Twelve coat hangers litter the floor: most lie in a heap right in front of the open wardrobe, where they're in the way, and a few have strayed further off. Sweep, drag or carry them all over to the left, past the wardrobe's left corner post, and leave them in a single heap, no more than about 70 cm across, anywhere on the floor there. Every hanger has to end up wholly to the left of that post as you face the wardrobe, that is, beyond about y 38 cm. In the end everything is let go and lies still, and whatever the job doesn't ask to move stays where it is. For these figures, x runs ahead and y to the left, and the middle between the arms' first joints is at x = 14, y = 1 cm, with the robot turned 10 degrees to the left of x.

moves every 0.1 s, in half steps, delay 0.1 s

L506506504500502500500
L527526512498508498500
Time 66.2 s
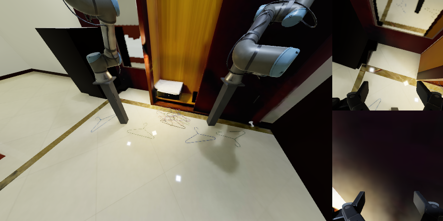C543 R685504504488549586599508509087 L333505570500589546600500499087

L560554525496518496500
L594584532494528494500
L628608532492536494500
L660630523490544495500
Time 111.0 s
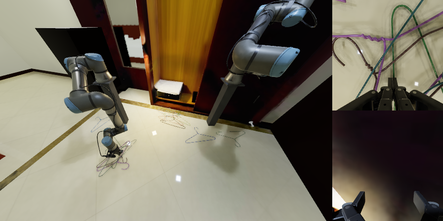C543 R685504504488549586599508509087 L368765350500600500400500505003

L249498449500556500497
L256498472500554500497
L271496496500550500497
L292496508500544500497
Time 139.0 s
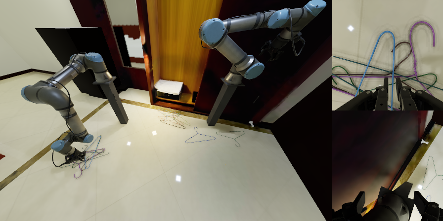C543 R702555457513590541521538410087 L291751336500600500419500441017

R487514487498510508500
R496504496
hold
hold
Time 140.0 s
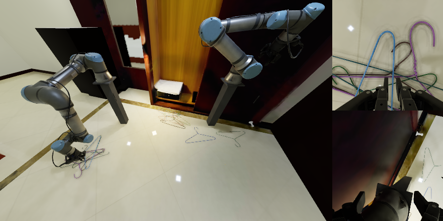C543 R700559454511591539513538408087 L291751336500600500419500441017

R548522471494508504500
R560530464494510504500
R566538456494510504500
R573548450494512506500
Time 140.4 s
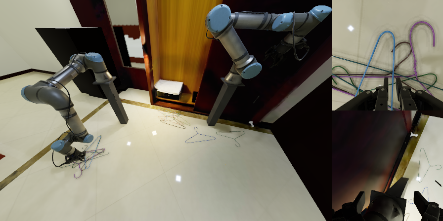C543 R709563449511593536508535407087 L291751336500600500419500441017

R575560443492512506500
R574572437492512506500
R570584432492514506500
R564596428492516508500
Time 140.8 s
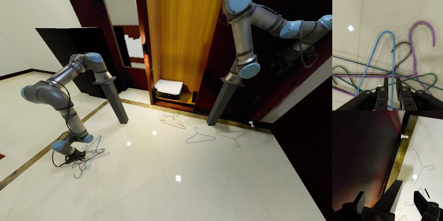C543 R723573438510595531499531405087 L291751336500600500419500441017

R556608425490516509500
R546616423490516509500
R534624424490516509500
R520632427490516509500
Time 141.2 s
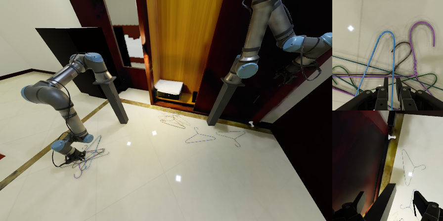C543 R733593425508597525489526404087 L291751336500600500419500441017

R506636430490516509500
R492638432492516508500
R480636439493516510500
R467634448493516510500
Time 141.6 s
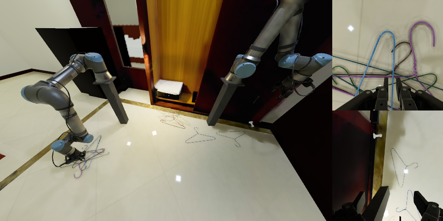C543 R734617412505598519478520404087 L291751336500600500419500441017

R457628456492514508500
R450620463492514508500
R446610469494512508500
R444600475494512508500
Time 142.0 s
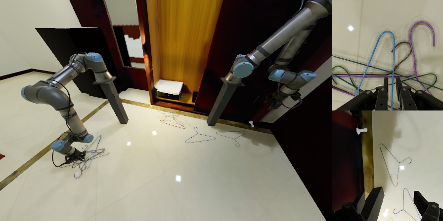C543 R727640405501599514469514406087 L291751336500600500419500441017

R443590483494510506500
R447576489494510506500
R451562493496508506500
R460548494498508504500
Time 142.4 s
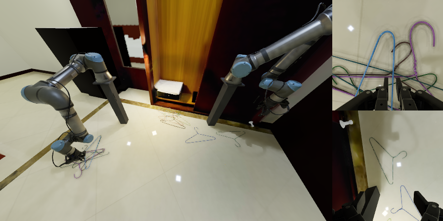C543 R718654402498599511463510408087 L291751336500600500419500441017

R470536496
R482522499
R492510500
hold
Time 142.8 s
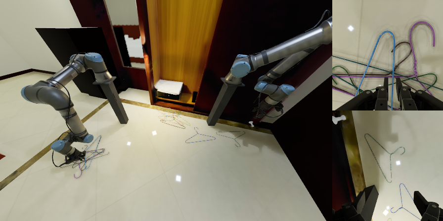C543 R712661401497599510460508409087 L291751336500600500419500441017

hold
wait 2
R506508496498502500500
R521530485498508502500
R540562472496516502500
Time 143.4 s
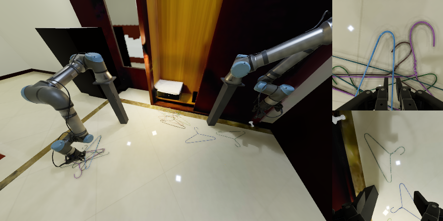C543 R712662401497599510459508409087 L291751336500600500419500441017

R560600460496524502500
R568634456494530500500
R571664454494536500500
R566690458494542500500
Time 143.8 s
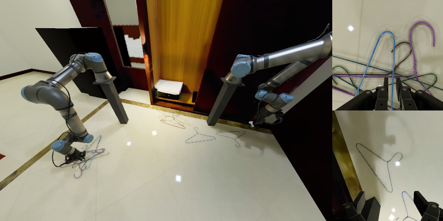C543 R722681394497600507446505416087 L291751336500600500419500441017

R554710467494544500500
R537720478494546500500
R515722491494544500500
R498714502494544500500
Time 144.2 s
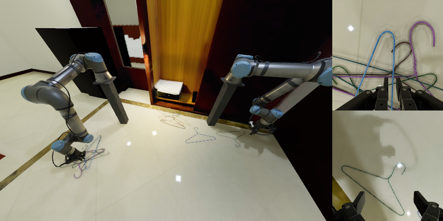C543 R731718388499600504425502434087 L291751336500600500419500441017

R483700513494540500500
R471676520496536500500
R467646522496530500500
R469608520498524498500
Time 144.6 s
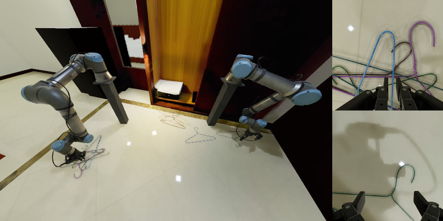C543 R728753390499600501411500454087 L291751336500600500419500441017

R479566513498514498500
R490528507500506500500
R498506500
hold
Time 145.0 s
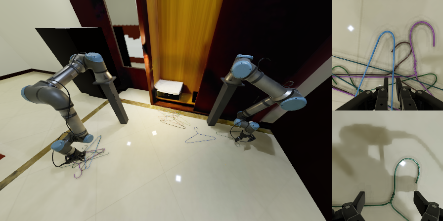C543 R725764392500600500408500462087 L291751336500600500419500441017

R506498498
R506498498
R504498498
hold
hold
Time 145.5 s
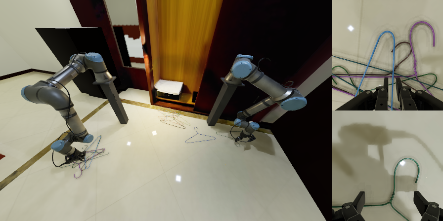C543 R724764392499600500407500462087 L291751336500600500419500441017

hold
R500502498500500500460
R500502498500500500460
R498504496500500500460
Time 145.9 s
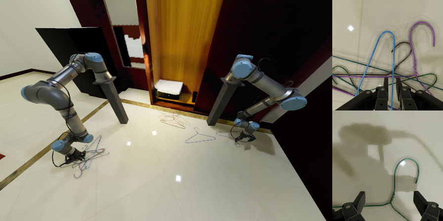C543 R725764392500600500407500462079 L291751336500600500419500441017

R496504496500502500460
R496504496500502500464
R494504496500502500473
R494504498500500500483
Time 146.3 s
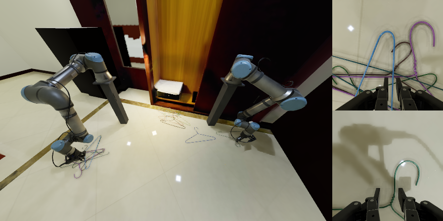C543 R725764391500600500407500463029 L291751336500600500419500441017

R494506496
R494506498
R494506496
R494504496
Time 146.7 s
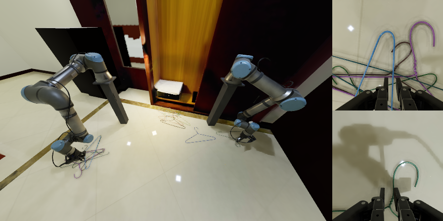C543 R725765390500600500407500463020 L291751336500600500419500441017

R494504496
R494504496
R494504498
R494504498
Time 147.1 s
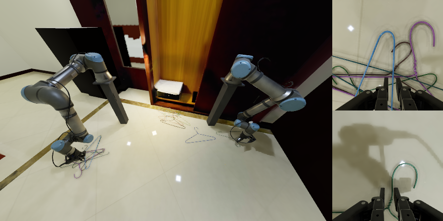C543 R724765389500600500407500463020 L291751336500600500419500441017

R494504498
R494504496
R494506496
R494506496
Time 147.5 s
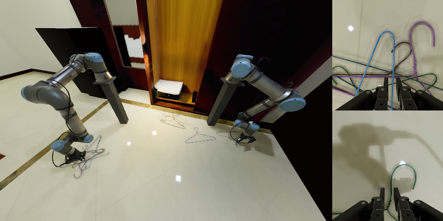C543 R724765389500600500407500463020 L291751336500600500419500441017

R494506496
R494504498
R494504500
R496506502
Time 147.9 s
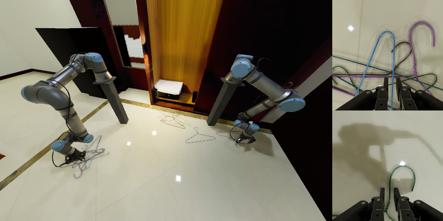C543 R723766388500600500407500463020 L291751336500600500419500441017

R496506500
R496506500
R496504500
R498504502
hold
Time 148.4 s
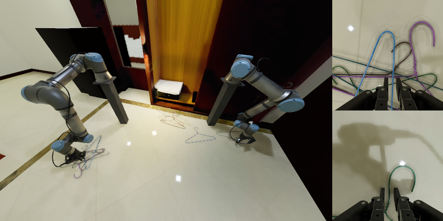C543 R723767388500600500407500463020 L291751336500600500419500441017

hold
R498502500
hold
R498502500
R498502500
hold
R500502500
hold
R500502500
R500502500
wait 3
R500500500
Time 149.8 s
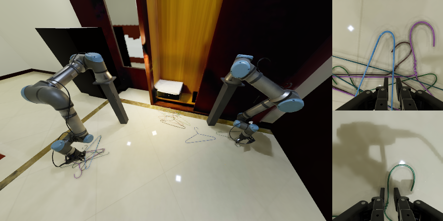C543 R722767388500600500407500463020 L291751336500600500419500441017

hold
hold
hold
hold
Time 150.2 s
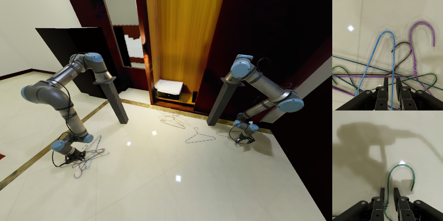C543 R722767388500600500407500463020 L291751336500600500419500441017

hold
R502500498
R504500498
R504500498
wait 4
R502498498500500500480
R502498498500500500480
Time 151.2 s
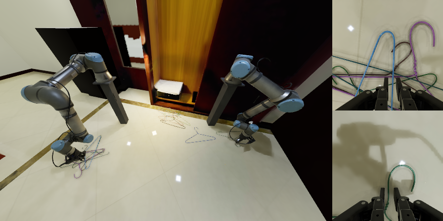C543 R723767388500600500407500463019 L291751336500600500419500441017

R502500500500500500481
R500500500500500500495
hold
hold
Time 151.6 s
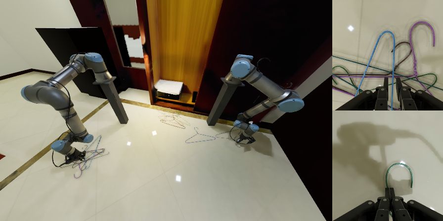C543 R723767388500600500407500463003 L291751336500600500419500441017

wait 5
R492484498
R486466495
R477454489
R477456483
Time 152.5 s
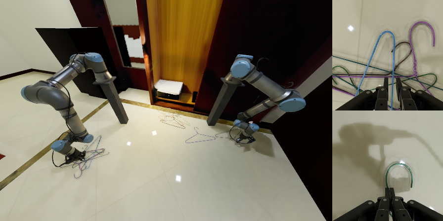C543 R721764388500600500407500463003 L291751335500600500419500441017

R483474487
R494488492
hold
hold
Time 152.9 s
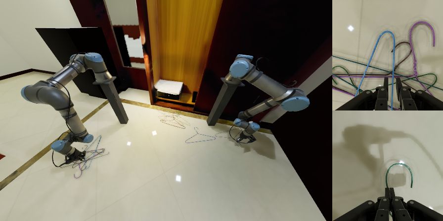C543 R718760386500600500407500463003 L291751335500600500419500441017

R494500492
R472498474
R437496450
R402494430
R367492420
R341490419
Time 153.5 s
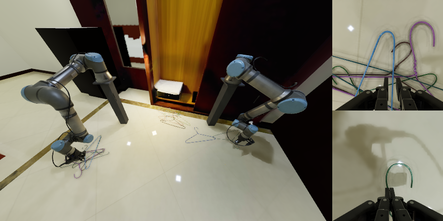C543 R709759379500600500407500463003 L291751335500600500419500441017

R319488427500498502497
R310488443
R307488459
R318490479502500500497
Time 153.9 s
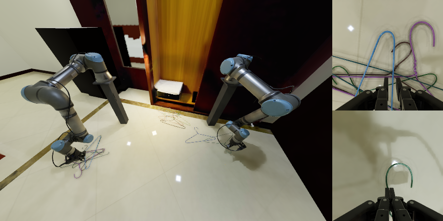C543 R674757365499600500408499462003 L291751335500600500419500441017

R341490491
R378492501
R422494503
R464498502
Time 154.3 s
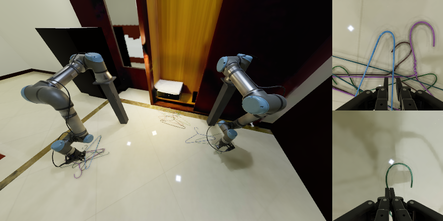C543 R647755364499600501408500462003 L291751335500600500419500441017

R492500500
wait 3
R492500500
R470502504
R434504508
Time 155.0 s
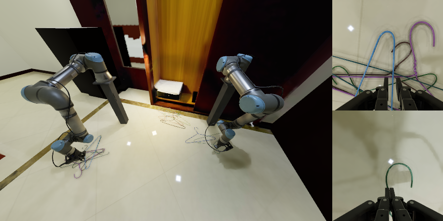C543 R644755364499600501408500462003 L291751335500600500419500441017

R399506518
R370508532
R347508549
R328510568502498502497
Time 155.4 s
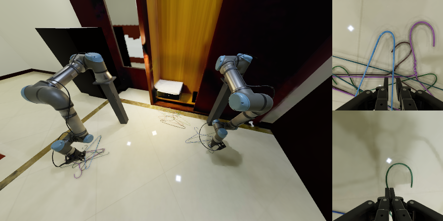C543 R626756367499600501408500462003 L291751335500600500419500441017

R317512591
R312512613
R318512635
R327512655502498500497
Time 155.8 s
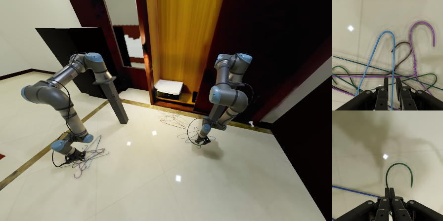C543 R593758383498600501408499461003 L291751335500600500419500441017

R344512670504498500497
R362510678
R384508679504500500497
R408508674
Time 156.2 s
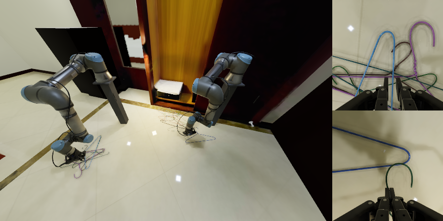C543 R565759413498600503408499460003 L291751335500600500419500441017

R429508660504498500497
R452508635
R468506604
R484504565
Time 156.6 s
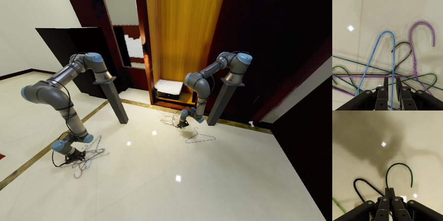C543 R553760437498600504409500459003 L291751335500600500419500441017

R496504532
R501504510
R504502504
hold
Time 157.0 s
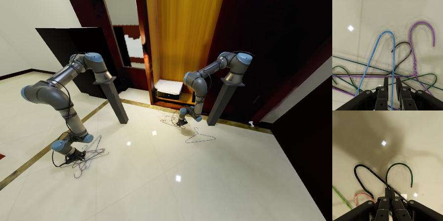C543 R551760445498600505409500459003 L291751335500600500419500441017

R502502504
hold
hold
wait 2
R502498500502500498517
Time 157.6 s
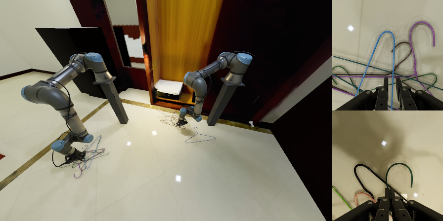C543 R551761446498600505409500459003 L291751335500600500419500441017

R502494500502500498517
R506468504500500498517
R508444504498500500506
R506452502
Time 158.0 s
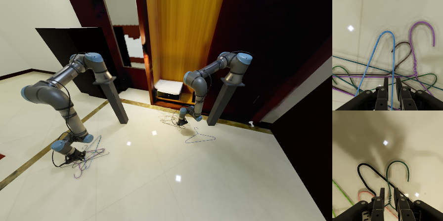C543 R552760446499600506409502459020 L291751335500600500419500441017

R500478498
R496498496
R496498498
R496498498
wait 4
R503502484500492500500
R515508443500470500500
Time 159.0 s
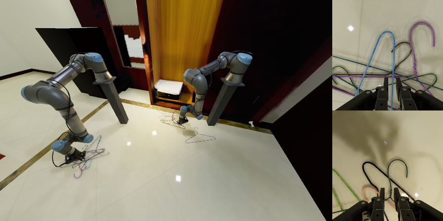C543 R553754447499600505409501459020 L291751335500600500419500441017

R531518386498438498500
R558530338498410496500
R583536311498392496500
R607538303498382496500
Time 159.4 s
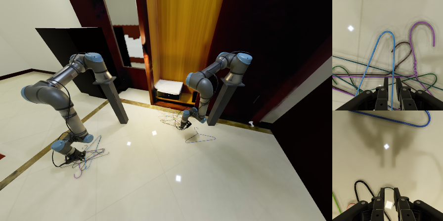C543 R559757425499600503432501427020 L291751335500600500419500441017

R621536316498382496500
R623532344498394496500
R609526383498414496500
R574518429500444498500
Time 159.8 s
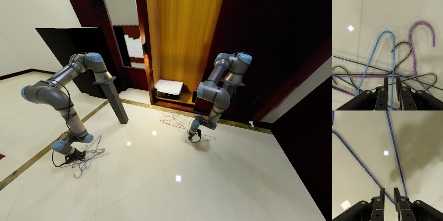C543 R578762393499600500494500400020 L291751335500600500419500441017

R536510472500474498500
R512506495500494500500
R504504506
R502504506
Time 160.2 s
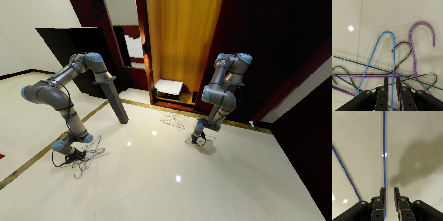C543 R585764387500600499512499401020 L291751335500600500419500441017

R502502506
R502504506
R502502504
R502502504
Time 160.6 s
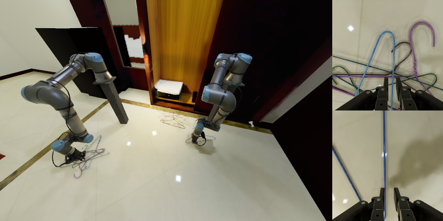C543 R585764387500600499512499401020 L291751335500600500419500441017

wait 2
R500502502
R500504502500498500500
R500504504
R498504502
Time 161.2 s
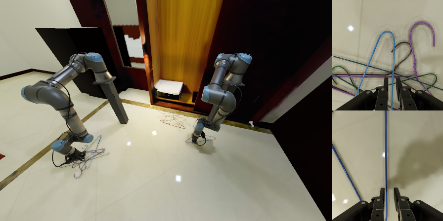C543 R585764388500600500513500401020 L291751335500600500419500441017

R498504502500498500500
R498506502
R498504502
R498504504
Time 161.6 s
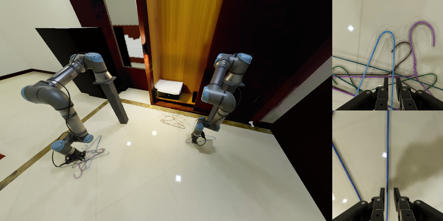C543 R585765388500600500514500401020 L291751335500600500419500441017

R498504504
R498504502
R498504500
R498504498
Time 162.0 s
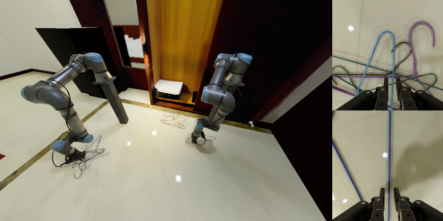C543 R585766389500600500514500401020 L291751335500600500419500441017

R500506500
R498504498
R500504500
hold
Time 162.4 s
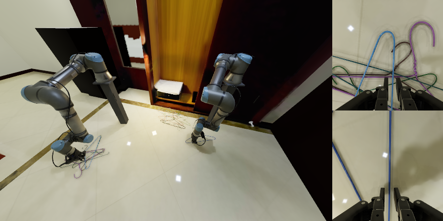C543 R585767389500600500514500401020 L291751335500600500419500441017

hold
R498502498
hold
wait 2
R500502500
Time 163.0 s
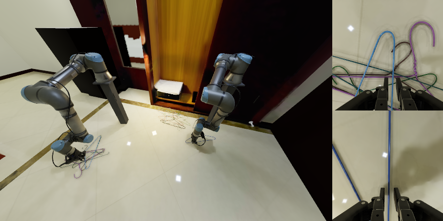C543 R585767389500600500514500401020 L291751335500600500419500441017

hold
hold
R500502500
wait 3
R500502500
hold
hold
R500502500
hold
hold
R500502500
hold
hold
R500500500
R500500500
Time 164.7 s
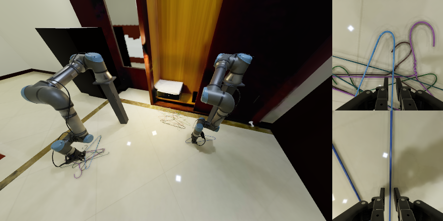C543 R585768389500600500514500401020 L291751335500600500419500441017

hold
R502500506
R500500500
hold
